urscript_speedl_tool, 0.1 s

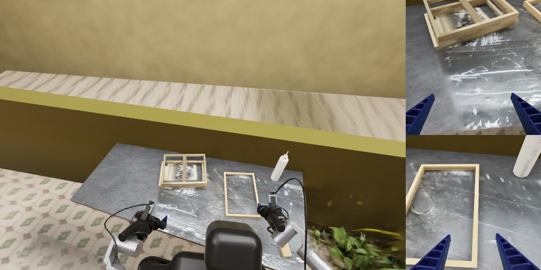R 390 1111 550, -4 58 82, 100 3 3, 61. L -212 1091 479, 29 56 77, 93 1 -36, 103. Camera 1245, 2 71 70, 100 -3 0

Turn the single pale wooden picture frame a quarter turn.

speedl(in_tool([0.036, 0.005, 0.055, 0.00, -0.10, -0.04]), a=5) # right
rq_move(104) # right
speedl(in_tool([0.000, 0.000, 0.000, 0.00, 0.00, 0.00]), a=5) # left
rq_move(0) # left
